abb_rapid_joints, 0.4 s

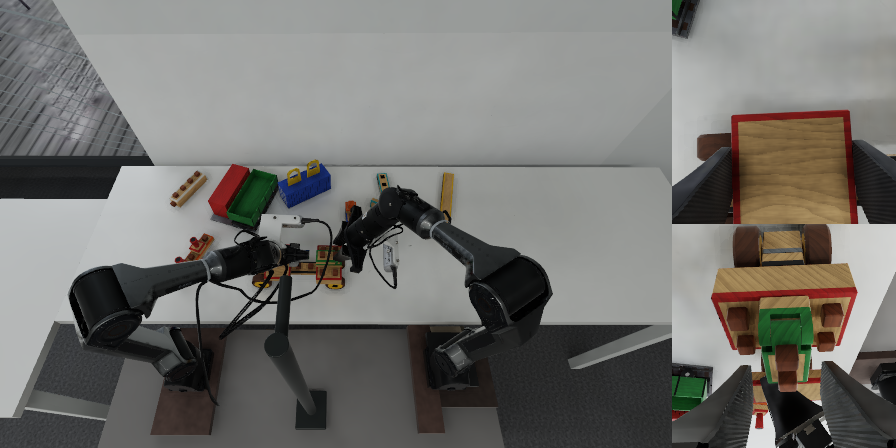R joints 31 88 -60 30 55 107, 229 -49 153, 1 51 -86, -100 2 0, 39. L joints -52 83 -47 30 42 -73, 245 102 98, 47 -3 -88, -3 -100 1, 63. Camera -175 -37 889, 54 0 -84, 0 -100 0
T_ROB_R: MoveAbsJ [31.3,87.5,-60.1,30.4,55.0,106.6], vmax, fine, tool0;
T_ROB_R: g_MoveTo 38.5;
T_ROB_L: MoveAbsJ [-51.9,83.2,-47.4,30.3,42.4,-73.0], vmax, fine, tool0;
T_ROB_L: g_MoveTo 63.0;

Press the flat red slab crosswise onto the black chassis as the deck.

T_ROB_R: g_MoveTo 37.5;
T_ROB_L: MoveAbsJ [-51.8,84.2,-46.5,31.5,41.2,-74.4], vmax, fine, tool0;
T_ROB_L: g_MoveTo 21.9;
